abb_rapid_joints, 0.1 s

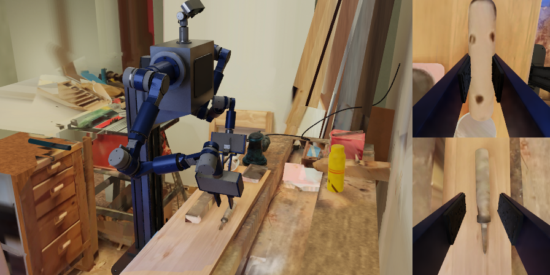R joints -96 46 108 -107 76 105 -81, 379 -382 139, 2 47 -88, 100 -1 1, 40. L joints -76 -120 158 -99 18 102 25, 276 -60 112, 3 -33 -94, -99 -10 1, 22. Torso joints 682. Base. Camera 787 -1658 884, -33 88 -34, 94 35 0
T_ROB_R: MoveAbsJ [-96.0,46.1,107.7,-106.7,75.6,105.4,-81.4], vmax, fine, tool0;
T_ROB_R: g_MoveTo 39.7;
T_ROB_L: MoveAbsJ [-75.7,-119.9,158.3,-98.8,18.0,101.6,25.5], vmax, fine, tool0;
T_ROB_L: g_MoveTo 21.7;
Set_torso [681.7];
Set_base [0.0,0.0,0.0];

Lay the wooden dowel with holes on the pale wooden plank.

T_ROB_R: g_MoveTo 40.4;
T_ROB_L: MoveAbsJ [-75.7,-119.9,158.2,-98.7,18.0,101.2,25.5], vmax, fine, tool0;
T_ROB_L: g_MoveTo 0.0;
Set_base [-0.1,0.0,0.0];
